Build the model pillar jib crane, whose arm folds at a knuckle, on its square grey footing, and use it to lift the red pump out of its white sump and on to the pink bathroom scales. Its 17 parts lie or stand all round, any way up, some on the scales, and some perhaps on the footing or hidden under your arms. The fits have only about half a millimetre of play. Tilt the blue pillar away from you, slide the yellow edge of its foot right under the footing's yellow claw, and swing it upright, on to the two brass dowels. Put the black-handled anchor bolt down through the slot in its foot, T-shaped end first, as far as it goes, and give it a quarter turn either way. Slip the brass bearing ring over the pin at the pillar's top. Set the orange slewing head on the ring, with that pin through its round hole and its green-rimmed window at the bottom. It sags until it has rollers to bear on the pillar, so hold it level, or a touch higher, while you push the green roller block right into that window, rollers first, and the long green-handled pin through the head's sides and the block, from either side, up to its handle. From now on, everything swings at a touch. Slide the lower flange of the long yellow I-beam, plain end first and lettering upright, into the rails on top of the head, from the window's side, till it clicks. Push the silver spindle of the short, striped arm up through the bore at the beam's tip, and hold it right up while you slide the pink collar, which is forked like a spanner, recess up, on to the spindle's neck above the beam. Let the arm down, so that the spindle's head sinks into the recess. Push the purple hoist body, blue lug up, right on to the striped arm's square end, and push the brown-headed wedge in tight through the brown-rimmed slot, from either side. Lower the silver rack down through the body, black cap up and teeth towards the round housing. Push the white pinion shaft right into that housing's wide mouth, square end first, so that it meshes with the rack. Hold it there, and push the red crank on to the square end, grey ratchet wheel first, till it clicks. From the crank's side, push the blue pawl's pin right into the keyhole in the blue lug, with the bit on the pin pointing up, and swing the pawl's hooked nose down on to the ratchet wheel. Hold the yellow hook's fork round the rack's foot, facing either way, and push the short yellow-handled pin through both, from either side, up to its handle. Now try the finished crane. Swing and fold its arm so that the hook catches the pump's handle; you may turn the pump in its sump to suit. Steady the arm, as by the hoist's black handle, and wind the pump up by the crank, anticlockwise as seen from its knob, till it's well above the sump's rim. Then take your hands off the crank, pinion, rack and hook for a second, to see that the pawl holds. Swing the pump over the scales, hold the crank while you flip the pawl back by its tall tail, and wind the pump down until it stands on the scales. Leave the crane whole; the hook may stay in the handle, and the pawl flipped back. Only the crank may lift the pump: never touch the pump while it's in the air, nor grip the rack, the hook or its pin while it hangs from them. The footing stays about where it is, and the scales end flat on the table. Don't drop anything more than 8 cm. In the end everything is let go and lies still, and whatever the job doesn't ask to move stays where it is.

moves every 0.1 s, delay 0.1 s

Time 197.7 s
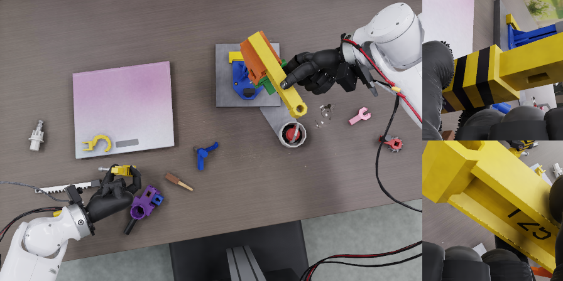C586 R538725291404498473502400500035e612680234 L447768251509550586599489496023e407692154

hold
hold
R500500500500500500466
R500500500500500500466
R500500500500500500470
